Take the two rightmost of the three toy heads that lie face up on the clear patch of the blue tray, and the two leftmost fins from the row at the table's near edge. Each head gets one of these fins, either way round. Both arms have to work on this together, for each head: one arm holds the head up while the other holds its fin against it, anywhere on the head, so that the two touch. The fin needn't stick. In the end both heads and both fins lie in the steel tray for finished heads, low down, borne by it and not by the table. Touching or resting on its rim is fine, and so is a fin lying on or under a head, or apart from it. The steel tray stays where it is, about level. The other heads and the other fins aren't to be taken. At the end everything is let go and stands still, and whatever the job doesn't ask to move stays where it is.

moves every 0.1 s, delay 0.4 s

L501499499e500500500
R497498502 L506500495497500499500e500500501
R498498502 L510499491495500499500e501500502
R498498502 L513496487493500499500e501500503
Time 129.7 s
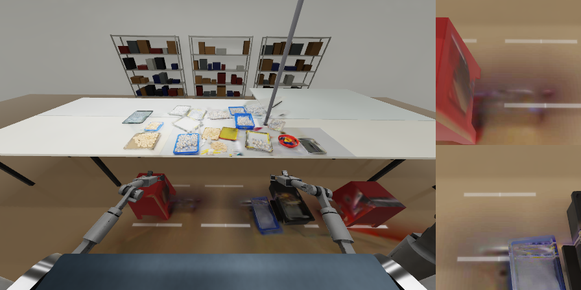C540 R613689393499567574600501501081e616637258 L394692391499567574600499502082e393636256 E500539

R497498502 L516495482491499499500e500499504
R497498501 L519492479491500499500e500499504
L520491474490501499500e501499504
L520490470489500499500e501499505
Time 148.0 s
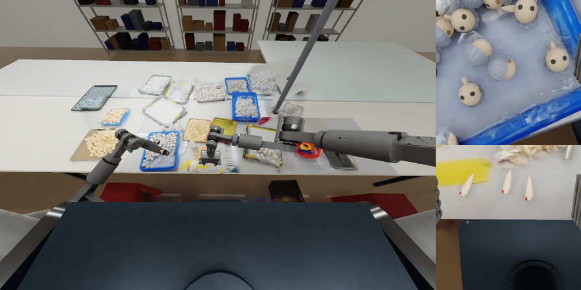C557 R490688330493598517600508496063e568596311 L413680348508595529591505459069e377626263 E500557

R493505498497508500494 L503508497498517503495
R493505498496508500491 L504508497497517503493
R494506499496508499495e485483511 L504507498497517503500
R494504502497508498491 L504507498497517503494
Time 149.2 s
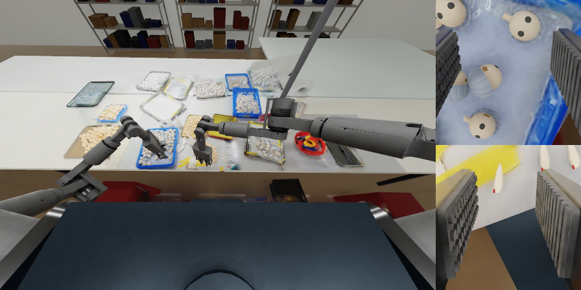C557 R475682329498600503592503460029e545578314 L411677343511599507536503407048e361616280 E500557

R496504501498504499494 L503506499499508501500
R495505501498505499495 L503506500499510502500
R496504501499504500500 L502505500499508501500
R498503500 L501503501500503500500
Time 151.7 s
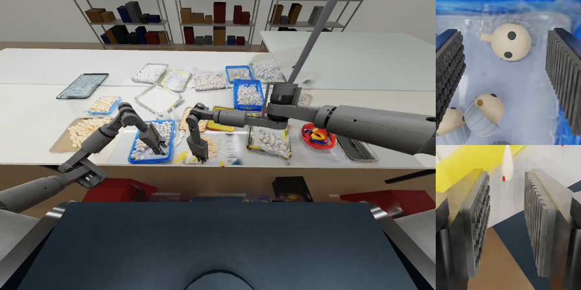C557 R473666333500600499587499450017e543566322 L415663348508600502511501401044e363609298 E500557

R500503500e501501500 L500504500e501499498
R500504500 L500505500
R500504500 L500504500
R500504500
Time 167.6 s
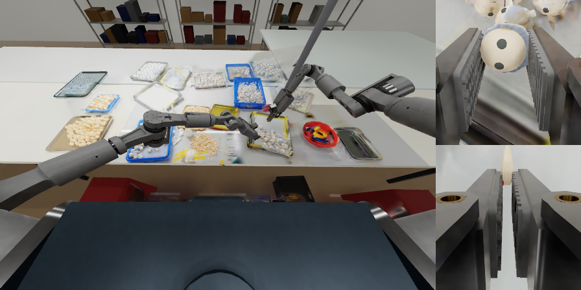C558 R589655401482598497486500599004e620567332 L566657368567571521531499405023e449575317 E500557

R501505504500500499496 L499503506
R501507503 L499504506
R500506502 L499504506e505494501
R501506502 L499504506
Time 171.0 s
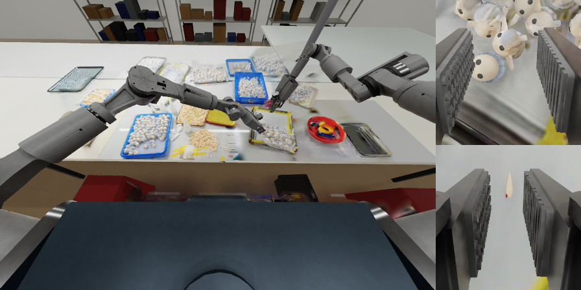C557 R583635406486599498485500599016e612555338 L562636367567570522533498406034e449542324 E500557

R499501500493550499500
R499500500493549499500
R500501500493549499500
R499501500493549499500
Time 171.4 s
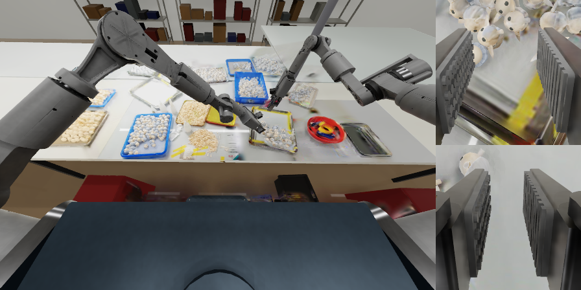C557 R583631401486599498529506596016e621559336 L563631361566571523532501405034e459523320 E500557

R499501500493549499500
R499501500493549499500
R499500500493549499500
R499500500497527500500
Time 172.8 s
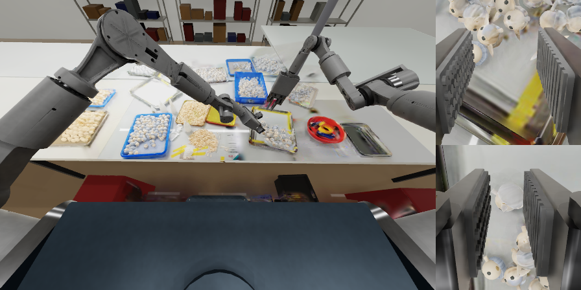C557 R583632401486599498596513476016e619564335 L562631360566571522532500405034e459520319 E500557

L494493502
hold
hold
hold
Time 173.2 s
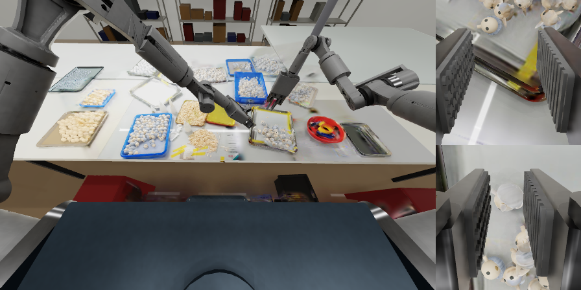C557 R583632401486599498596513476016e619564335 L546618360566571523532501405034e451504319 E500557

L496502500499500500500e494502504
L487508499498501502500e486503510
L473515499496501505500e475505517
L460520498495501508500e464508522
L449522498494502509500e453511526
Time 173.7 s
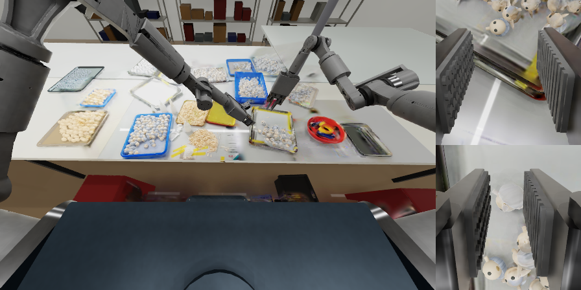C557 R583632401486599498596513476016e619564335 L545617361567571523532501405034e448502319 E500557

L440523495493502510500e442516527
L428524497493503511500e433520526
L417525498494505512500e426523521
L412522498495503511500e422526514
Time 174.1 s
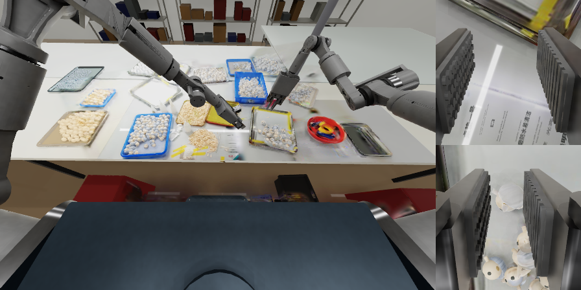C557 R583632401486599498596513476016e619564335 L532624359560578517529499404034e437505326 E500557

L407520499496504512500e420527507
L402519500497504513500e422527498
L401516500499503512500e425525491
L401513499499502512500e429522484
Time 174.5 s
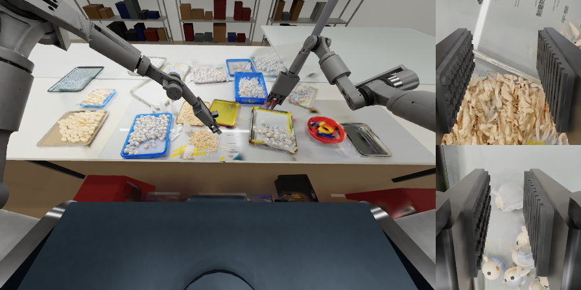C557 R583632401486599498596513476016e619564335 L499634358545589507523495403034e409513335 E500557

L406510498499501512500e438519480
L416507497500500511500e448515478
L429505496500500510500e458511479
L447503496500500508500e470508483
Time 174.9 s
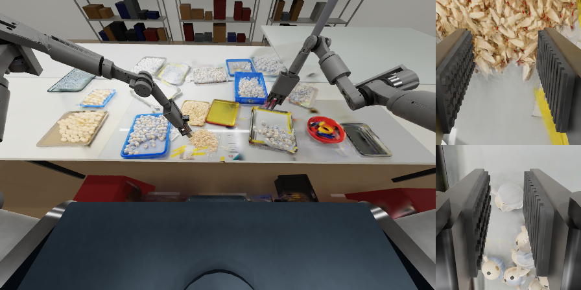C557 R583632401486599498596513476016e619564335 L457641358527596502517497402034e378523334 E500557

L470501497500500504500e483504489
L489501499e493501495
L498500500
hold
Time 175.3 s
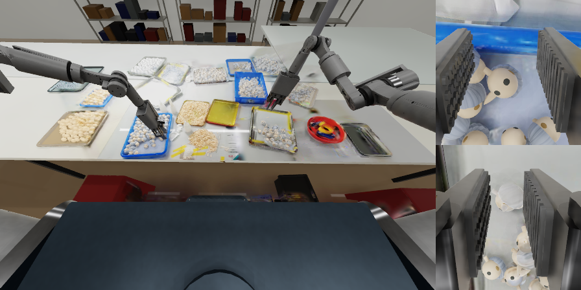C557 R583632401486599498596513476016e619564335 L424644357510599501517500401034e357529327 E500557

hold
hold
R495502498e498501500
R481507493499501499500e490504501
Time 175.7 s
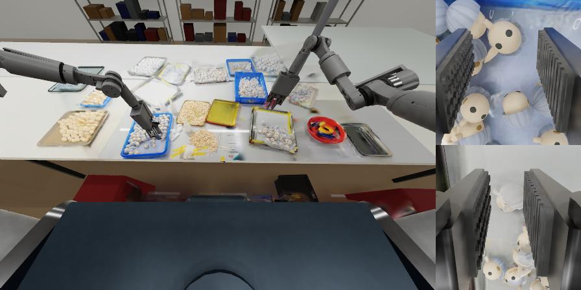C557 R583632401486599498596513476016e619564335 L418644356508600501516500401034e354529324 E500557

R462513486497501498500e478508502
R443518477496500498500e467511502
R428520469497500497500e460513500
R418522460497499496500e453514498
R412521451498499496500e448513495
R410518443499499496500e445513492
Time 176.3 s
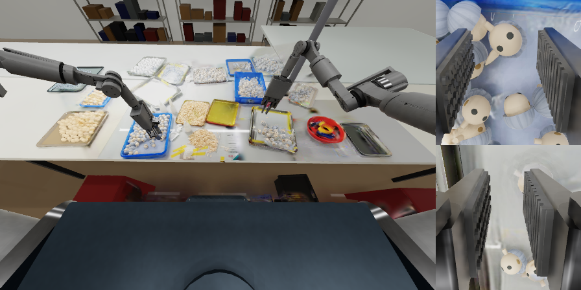C557 R576635397488599496596510474016e615566335 L418644356508600501516500401034e354529324 E500557

R412515437500498496500e443511488
R416511433501497496500e443508485
R423508431502497497500e447506483
R433505433503498498500e453504481
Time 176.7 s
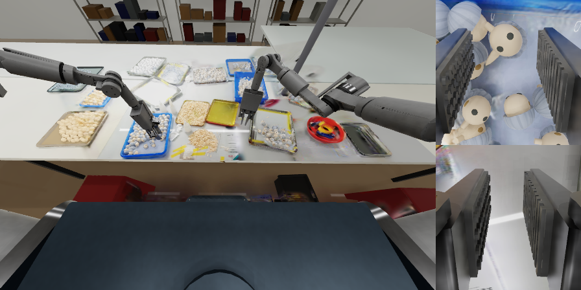C557 R538645378494599491596503472016e593572334 L418644356508600501516500401034e354529324 E500557

R445503438504498499500e459503481
R457501447503497499500e467502483
R470500460502498499500e475501487
R482500476e486500492
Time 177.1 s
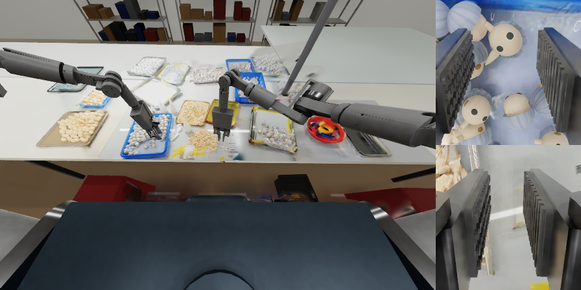C557 R505649351500600493596498474016e571575328 L418644356508600501516500401034e354529324 E500557

R493501491e496501497
hold
hold
hold
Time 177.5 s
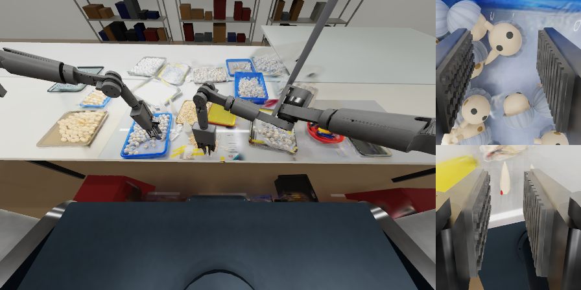C557 R488650331501600497597498476016e558576322 L418644356508600501516500401034e354529324 E500557

hold
R501502500 L500502500500500501487
R501505499 L500503501500500503487
R500506499500499501500 L500504501500500503490
R500506499 L500504501499500503490
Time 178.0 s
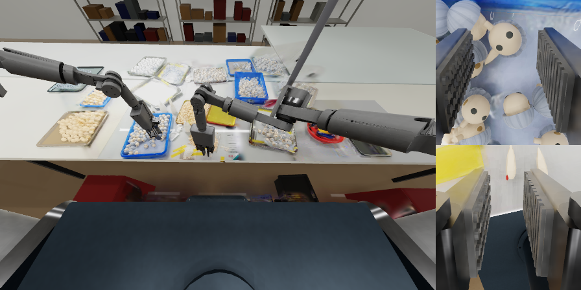C557 R487650329501600497597498476016e557575321 L418644356508600501516500401034e354529324 E500557

R501506499e503495504 L500504501499500503492
R501505499e502493505 L501504501500500503493
R502505502 L500504500500500503500
R500505500 L500504501499500503500
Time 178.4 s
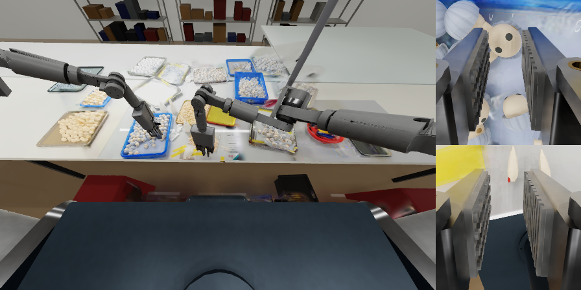C557 R487651330501600498597499476016e558576321 L418645356505600501516500401017e356530326 E500557

R500503500 L500504501e502508502
L500503500e498509500
L500504499
Re501492504 L500504500
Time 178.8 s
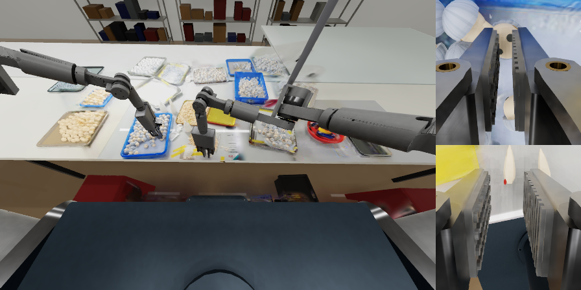C557 R488653329501600498597499477016e559575322 L419646356501600500517500401007e359530328 E500557

Re501491505 L500504500
R501500502 L500503500
L500503500
L499504500
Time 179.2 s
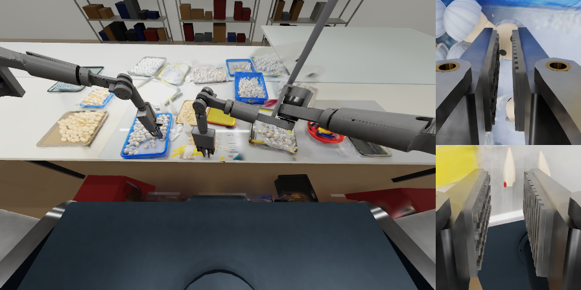C557 R488653329501600498597499477016e559575322 L418647357500600500517500401007e360532328 E500557

L499504500
R500500500 L500500500
L500500500
hold
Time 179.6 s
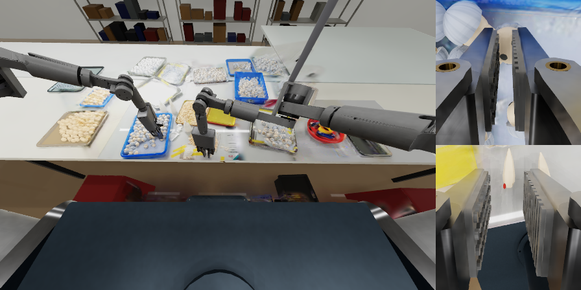C557 R488654329501600498597499477016e559574323 L419648357500600500516500401007e360533329 E500557

hold
L498502495
L496502491
L496501489
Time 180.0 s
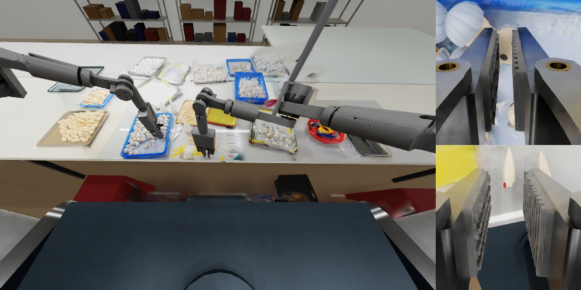C557 R488654329501600498597499477016e559573323 L419648357500600500516500401007e360533328 E500557

L496501488
L497501493
L499498498
Re500493503 L500495500
Re500492504 L500495500e496504498
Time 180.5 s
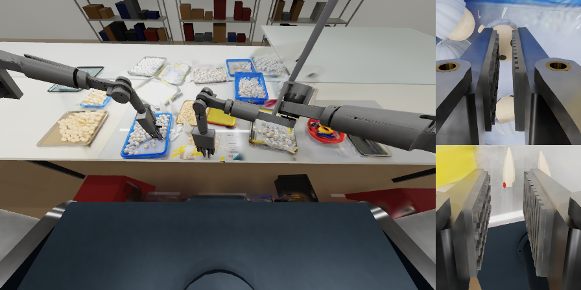C557 R488654329501600498597499477016e559573323 L418648354500600500516500401007e358533328 E500557

L500497500e495506498
L500498500500500500530
L499496500500500500530
L499495500500500500523
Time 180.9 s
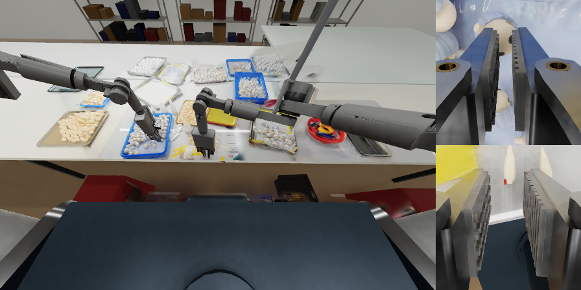C557 R488654329501600498597499477016e559572324 L417648352500600499516500401007e357533327 E500557

L500496500500500500506
hold
Re500495502
Re500495502
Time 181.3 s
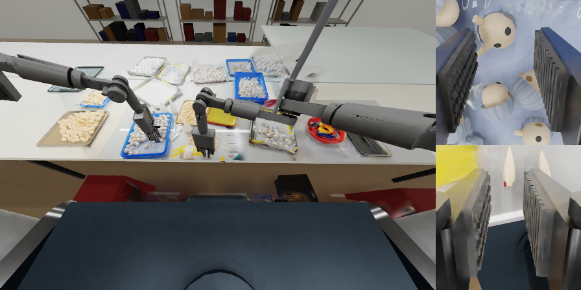C557 R488654329501600498597499477016e559571324 L417646352500600499516499401033e356533326 E500557

hold
hold
hold
L501503501501501498500
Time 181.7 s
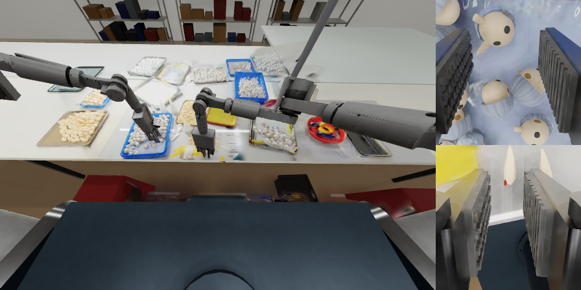C557 R488654329501600498597499477016e559570324 L417645352500600499516499401035e356533326 E500557

L502505501501502495500
R499501500 L502505500501503495500
L501504499501502497500
L500505499
L499506500
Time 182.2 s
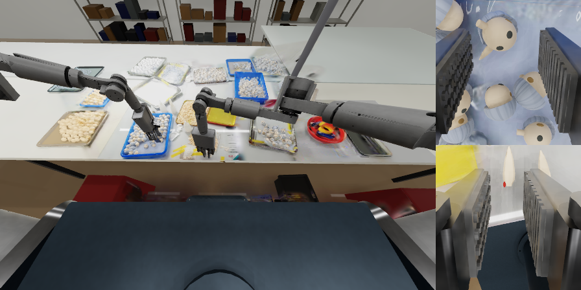C557 R488654329501600498597499477016e559570325 L418645353502600500515500401036e355533326 E500557

Re500494502 L500506500e497511498
Re500493503 L500504499e497511498
L501505498
L500505498
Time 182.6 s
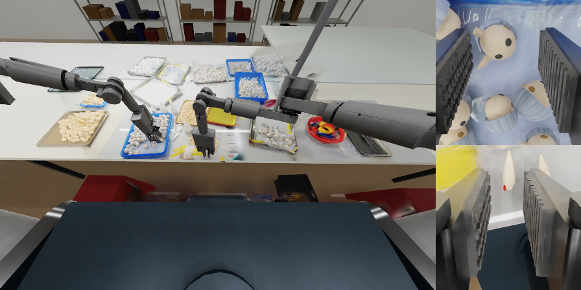C557 R488654330501600498597499477016e559570325 L418647352506600501513501401035e352535324 E500557

L500505498
R500502500 L500506498
R500503500 L500506499
R500502500 L500506499
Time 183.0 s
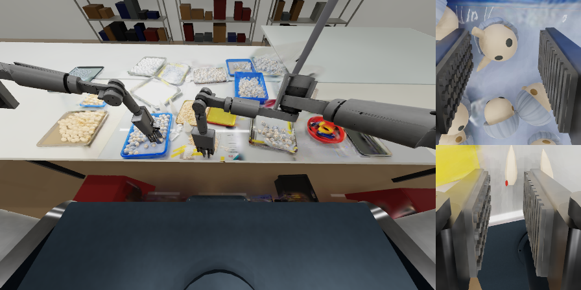C557 R487654329501600498597499477016e559568325 L418649352506600501513501401036e352538324 E500557

R500502500 L500505499e498509498
R500503500 L500504499e497510498
R500503500e500495502 L501504500
R500503500e500494502 L500503500
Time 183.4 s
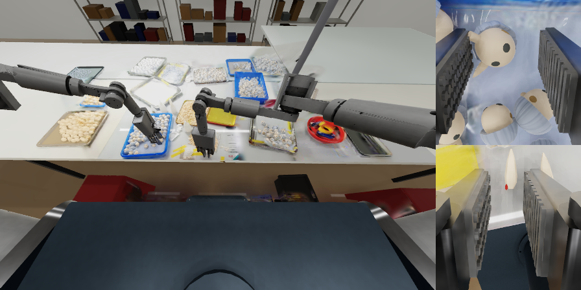C557 R488654330501600498597499477016e559568325 L418651352506600502513501401035e352539324 E500557

R500503502
R501503501
R500503500
R500503500
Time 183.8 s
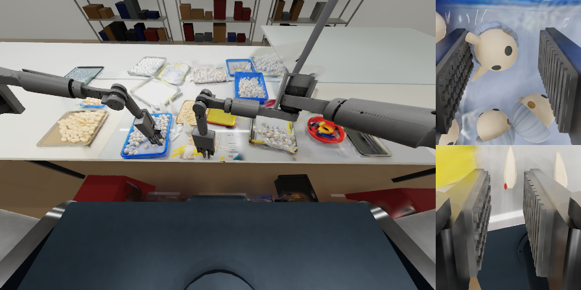C557 R487655329501600498597499477016e559568325 L418652352506600501513501401035e351541323 E500557

R500500500
R500500500
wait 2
R500502500500500500493 L500501500500500500491
R500504500500500500493 L500502500500500500491
R500503500500500500485 L500502500500500500484
R500500500500500500491 L500501500500500500492
